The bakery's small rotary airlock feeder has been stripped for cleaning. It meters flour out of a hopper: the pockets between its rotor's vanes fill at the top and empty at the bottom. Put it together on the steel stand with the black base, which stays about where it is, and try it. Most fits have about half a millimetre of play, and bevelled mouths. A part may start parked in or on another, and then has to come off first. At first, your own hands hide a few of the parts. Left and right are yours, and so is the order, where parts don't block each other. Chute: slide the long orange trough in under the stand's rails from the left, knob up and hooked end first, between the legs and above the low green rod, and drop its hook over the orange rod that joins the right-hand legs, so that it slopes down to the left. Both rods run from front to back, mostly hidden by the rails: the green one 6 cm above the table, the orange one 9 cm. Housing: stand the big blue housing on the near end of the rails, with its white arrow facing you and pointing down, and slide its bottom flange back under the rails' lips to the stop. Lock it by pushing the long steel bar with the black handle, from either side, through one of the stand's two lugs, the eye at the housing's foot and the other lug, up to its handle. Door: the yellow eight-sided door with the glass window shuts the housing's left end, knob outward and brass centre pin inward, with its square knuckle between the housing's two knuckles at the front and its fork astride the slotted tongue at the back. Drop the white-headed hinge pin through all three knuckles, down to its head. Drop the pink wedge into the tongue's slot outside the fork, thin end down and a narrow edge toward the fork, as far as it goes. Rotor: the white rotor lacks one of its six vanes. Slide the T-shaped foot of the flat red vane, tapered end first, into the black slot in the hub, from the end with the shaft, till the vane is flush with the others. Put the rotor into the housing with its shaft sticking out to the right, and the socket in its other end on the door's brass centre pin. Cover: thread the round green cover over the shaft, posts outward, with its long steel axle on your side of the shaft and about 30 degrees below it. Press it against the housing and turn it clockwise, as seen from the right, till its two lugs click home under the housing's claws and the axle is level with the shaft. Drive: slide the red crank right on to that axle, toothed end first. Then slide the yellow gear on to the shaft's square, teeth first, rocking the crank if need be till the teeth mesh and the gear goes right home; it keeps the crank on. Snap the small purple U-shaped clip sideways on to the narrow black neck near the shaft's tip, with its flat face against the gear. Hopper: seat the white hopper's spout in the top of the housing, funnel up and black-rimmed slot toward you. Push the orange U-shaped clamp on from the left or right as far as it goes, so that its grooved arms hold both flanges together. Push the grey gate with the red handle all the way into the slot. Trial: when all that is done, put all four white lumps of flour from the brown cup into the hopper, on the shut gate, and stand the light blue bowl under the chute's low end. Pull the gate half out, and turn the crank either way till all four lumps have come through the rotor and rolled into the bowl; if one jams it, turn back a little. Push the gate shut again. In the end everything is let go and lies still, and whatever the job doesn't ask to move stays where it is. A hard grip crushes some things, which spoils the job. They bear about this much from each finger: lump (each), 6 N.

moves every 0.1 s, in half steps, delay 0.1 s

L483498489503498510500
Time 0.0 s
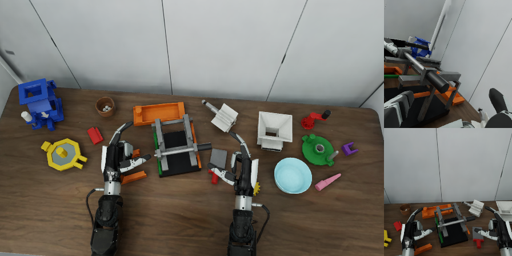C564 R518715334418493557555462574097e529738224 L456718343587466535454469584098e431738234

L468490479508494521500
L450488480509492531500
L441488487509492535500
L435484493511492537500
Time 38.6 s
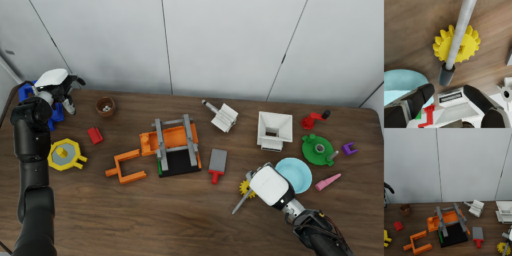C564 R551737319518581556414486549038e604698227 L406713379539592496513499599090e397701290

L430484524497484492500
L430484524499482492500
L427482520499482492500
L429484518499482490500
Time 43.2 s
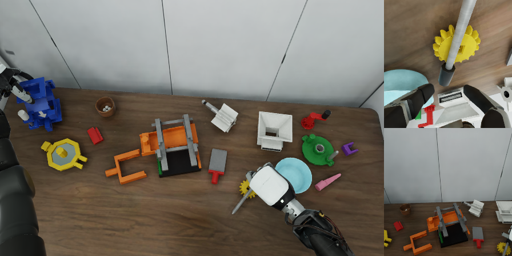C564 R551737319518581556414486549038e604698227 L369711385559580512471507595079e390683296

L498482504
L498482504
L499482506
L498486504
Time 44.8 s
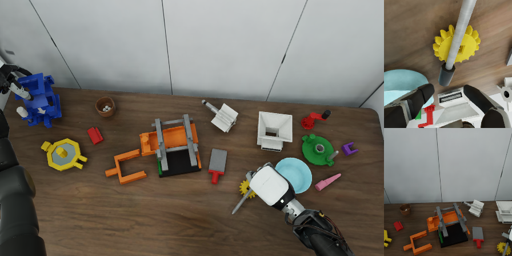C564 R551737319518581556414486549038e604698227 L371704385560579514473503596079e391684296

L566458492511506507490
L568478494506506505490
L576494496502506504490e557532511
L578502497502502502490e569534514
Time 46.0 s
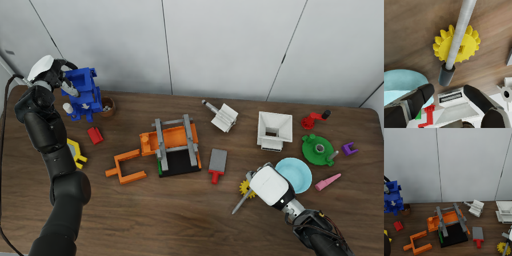C564 R551737319518581556414486549038e604698227 L412697383558579519478493597079e421698299

L580496497e584502501
L582496497502502498490e592498500
L592494500501504494490
L592498500
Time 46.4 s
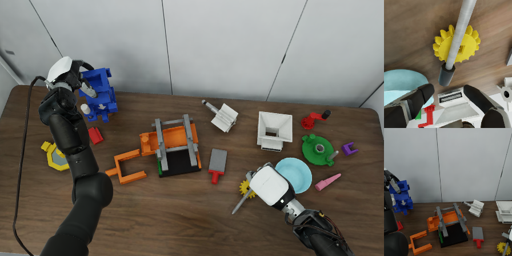C564 R551737319518581556414486549038e604698227 L425697383558579520476493597079e434699298

L584498499
L576512502498500498490e581490487
L575526504494498497490e585486485
L576534502492500495490
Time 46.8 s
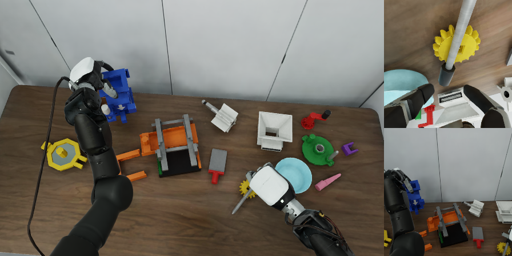C564 R551737319518581556414486549038e604698227 L439698383558579520475494597079e447699297

L562544499490502495490
L540544499492500499490
L520542500492498501490e537492489
L510530499494498501490e537488491
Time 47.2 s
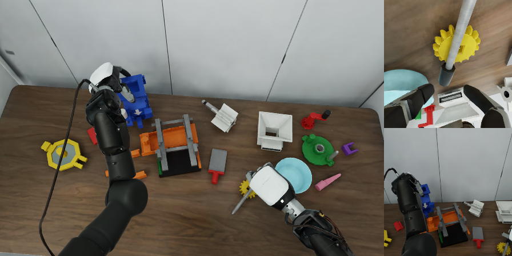C564 R551737319518581556414486549038e604698227 L449706383560578516475500597079e456698294

L514526497
L512518499
L508520499
L506524497e525494492
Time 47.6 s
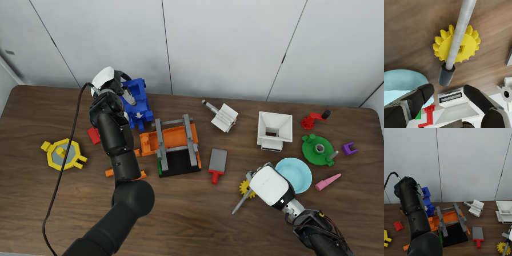C564 R551737319518581556414486549038e604698227 L449710383560578515474502596079e460697293

L506518497e528488494
L508512497
L512506501
L510508501
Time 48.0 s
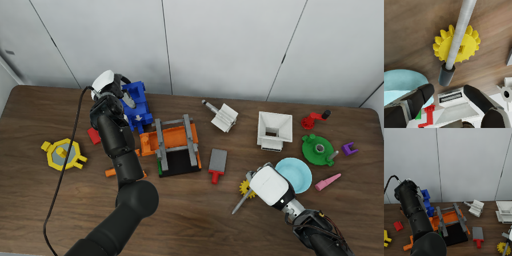C564 R551737319518581556414486549038e604698227 L448714383560578515473502596079e463696292

L508512499e516494495
L508510497e516494497
L508504497
L508500499
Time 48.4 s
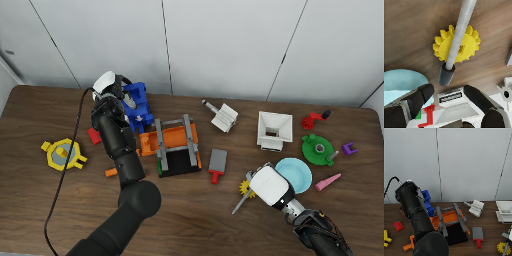C564 R551737319518581556414486549038e604698227 L449715383561578515473502596079e464695292

L508500499
L508500499
L506500499
hold
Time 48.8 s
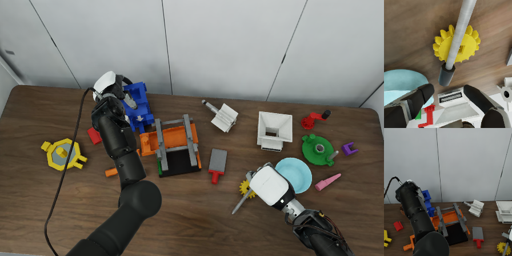C564 R551737319518581556414486549038e604698227 L449715383561578515474502596079e464695292

hold
hold
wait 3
L500500500500500500524
L500500500500500500524
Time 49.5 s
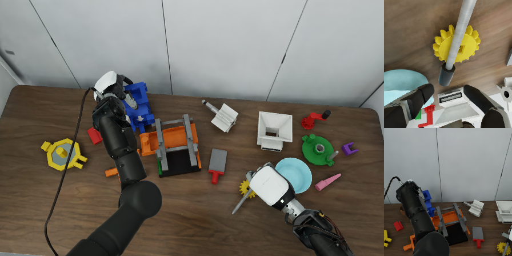C564 R551737319518581556414486549038e604698227 L450716383561578514474502597079e465695292

L500500500500500500518
L498506498498500500505
L498510496
L498510496
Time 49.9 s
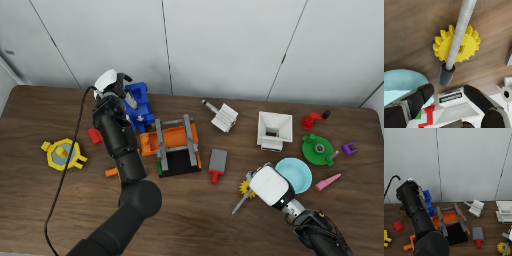C564 R551737319518581556414486549038e604698227 L450714384560578515475501597090e465695292

L498508498
L489486489
L482466479
L478452478
L478446478
L487460489
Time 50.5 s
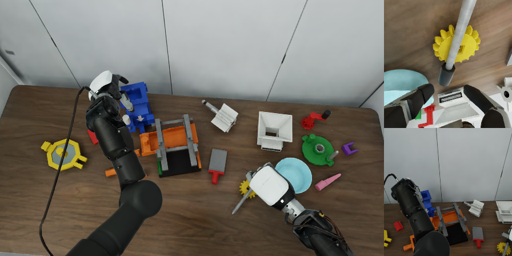C564 R551737319518581556414486549038e604698227 L448710379561579513475503597090e465694292

L492480499e510486503
L498496500e510490501
hold
L504498502
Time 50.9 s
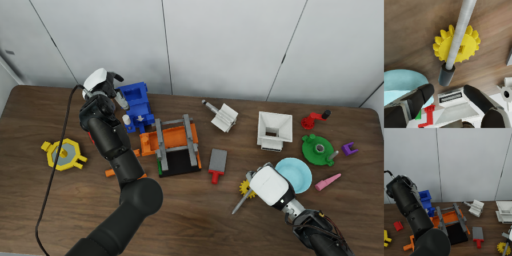C564 R551737319518581556414486549038e604698227 L445706378560579514475502597090e465693293

L504498502
L502498500
hold
hold
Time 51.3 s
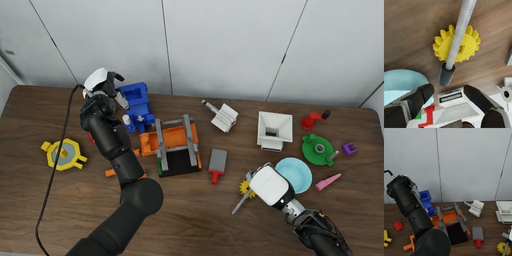C564 R551737319518581556414486549038e604698227 L446706379560579514475502597090e466692293

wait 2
L499464510513504507500
L500428518523510516500
L501406530530512522500
L503398540532514521500
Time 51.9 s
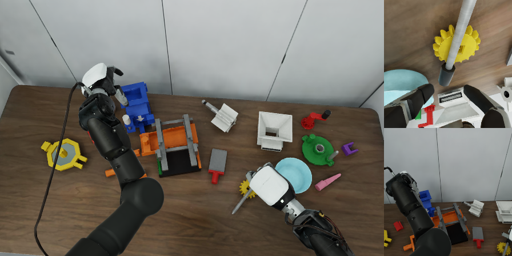C564 R551737319518581556414486549038e604698227 L446699380555581519479492597091e466692293

L503402538532514521500
L505406536530514524500
L514412529528516524500e469494517
L520414526528516524500e465496517
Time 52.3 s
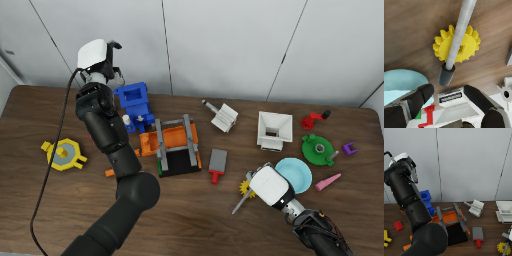C564 R551737319518581556414486549038e604698227 L447680388546583532491469595091e463688296

L518420523526514528500
L524428518524516528500
L533432513524518526500
L537430511526520526500e465496515
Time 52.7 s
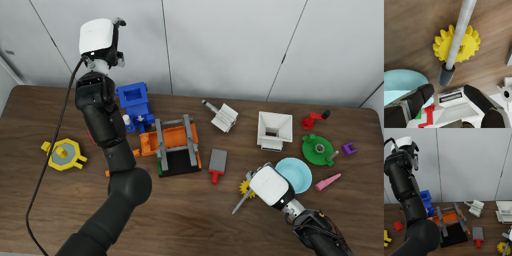C564 R551737319518581556414486549038e604698227 L452665392536583543508452587091e458687299

L539438509524520526500e457500516
L535450505521518530500
L538468503516518529500
L544472500518520529500
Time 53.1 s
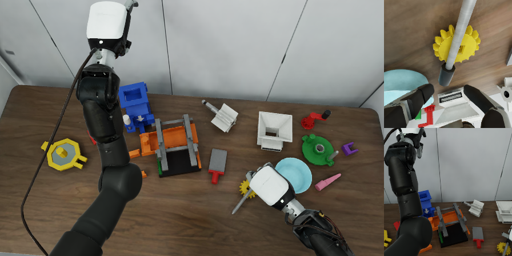C564 R551737319518581556414486549038e604698227 L460652393528581552529441575091e452686302

L548478498516522529500e451502512
L548486496514522529500e441500515
L540502497513518533500
L540518497511520533500
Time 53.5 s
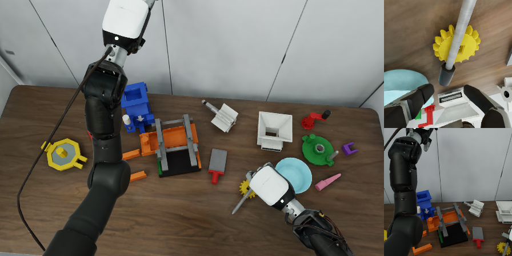C564 R551737319518581556414486549038e604698227 L470645392522578559551440561091e445685304

L544530492507524532500e449502508
L539540491505524532500e441500509
L522556494503520534500
L520570494499522534500
